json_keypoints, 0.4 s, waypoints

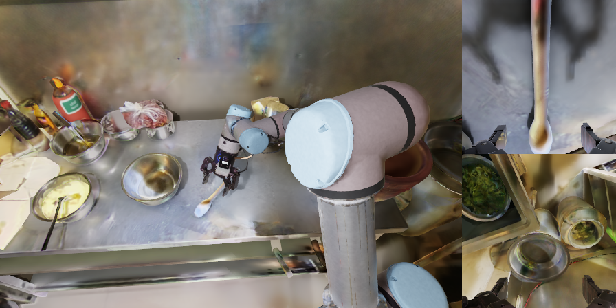R 375 -286 487, 50 -1 -87, -2 100 -3, 87. L 208 780 58, -52 15 -84, -29 -96 1, 87. Camera -225 551 866, 59 22 -78, 33 -94 -2
{"right": {"points": [315.2, -284.8, 591.2, 376.3, -340.1, 488.7, 374.5, -232.9, 486.0]}, "left": {"points": [270.6, 761.7, 158.4, 192.3, 728.7, 58.1, 223.5, 831.2, 57.3]}}

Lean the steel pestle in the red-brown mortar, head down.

{"left": {"points": [271.9, 765.2, 116.4, 193.7, 731.9, 16.1, 224.9, 834.9, 15.3]}}
